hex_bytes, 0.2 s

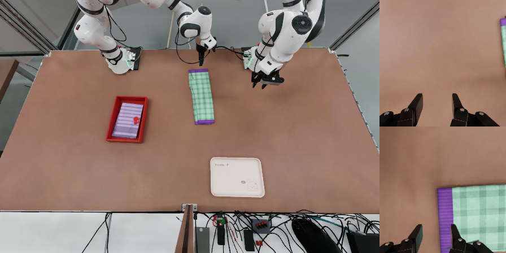R 67 857 804, 0 100 -1, 4 -1 -100, 46. L 374 706 490, 0 100 -1, -99 0 17, 46. Camera 939, -1 94 33, 100 2 0

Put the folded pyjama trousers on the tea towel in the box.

80781B8B07FE80F7E47C18008008008008008007A9
